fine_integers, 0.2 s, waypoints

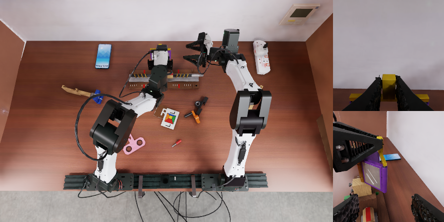R 541 -85 208, 23 95 -19, 97 -23 3, 52. L 547 33 227, 100 1 3, 2 -100 -1, 13. Camera 38 5 903, 31 0 -95, 0 -100 0
54124,-8516,20845,-15236,-12328,-12931,5186,54659,3306,22725,-21737,-59,-22438,1304

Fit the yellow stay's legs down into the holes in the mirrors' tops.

54113,-8517,20832,-15235,-12334,-12931,5150,54522,3015,22514,-21725,-73,-22628,0
